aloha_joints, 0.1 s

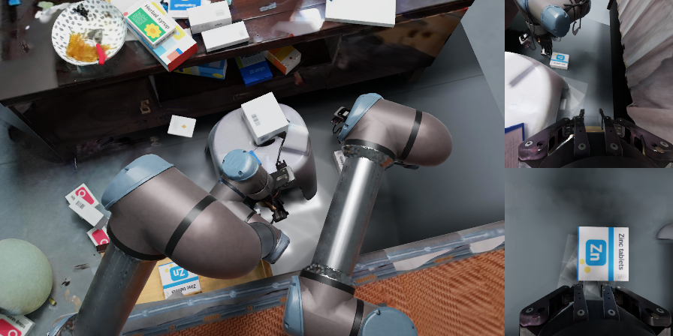R joints 56 -5 77 -160 -90 -35, 605 -496 26, -2 1 -100, -3 100 1, 33. L joints 39 -44 117 -172 -111 -148, 376 -158 317, -19 -32 -93, -97 -6 23, 32. Camera 67 2 1695, 31 -8 -95, -24 -97 0
[0.677, -0.764, 2.042, -2.997, -1.944, -2.581, 0.37, 0.982, -0.088, 1.339, -2.792, -1.569, -0.614, 0.37]

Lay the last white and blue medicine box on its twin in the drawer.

[0.660, -0.710, 2.010, -3.026, -1.940, -2.599, 0.36, 0.967, -0.102, 1.369, -2.787, -1.590, -0.526, 0.37]
